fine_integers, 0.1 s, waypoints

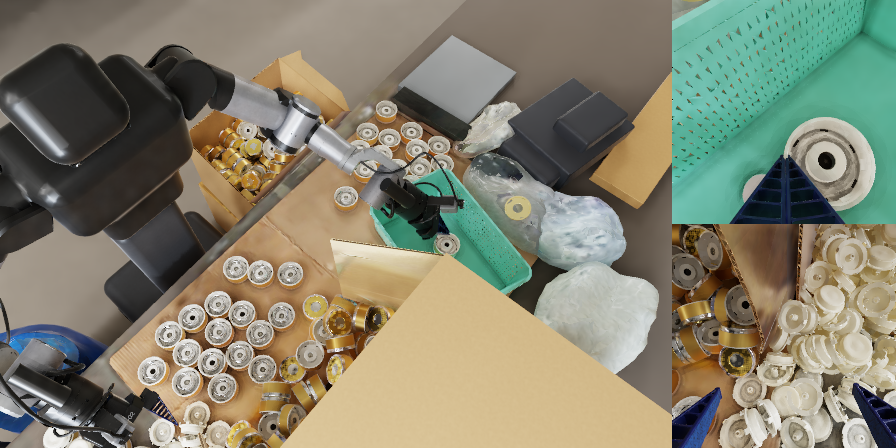R 434 -330 213, 77 19 -61, 25 -97 1, 103. L 564 525 50, 64 37 -67, 50 -87 0, 2. Camera 732 -133 1288, -30 34 -89, 75 66 0
43381,-33002,21324,-27093,-3520,-13370,10340,56354,52517,5033,-26041,-6968,-11562,240

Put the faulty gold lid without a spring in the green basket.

43381,-33002,21324,-27093,-3520,-13370,10340,56448,52638,4704,-26009,-6957,-11613,1786
